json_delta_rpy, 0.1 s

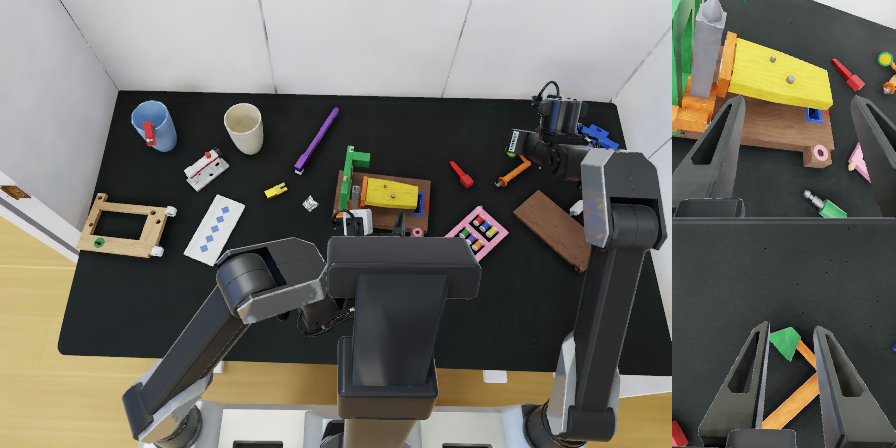R 555 -349 65, 67 -2 -74, -11 -99 -8, 31. L 343 -35 126, 92 -26 -30, -13 -91 39, 69. Camera -30 40 968, 39 1 -92, 1 -100 -1

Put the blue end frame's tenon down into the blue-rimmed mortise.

{"right": {"position": {"x": 0.3, "y": -20.7, "z": -0.4}, "rotation": {"roll": -1.2, "pitch": -0.3, "yaw": -5.6}, "grip": 0.32}, "left": {"grip": 0.74}}
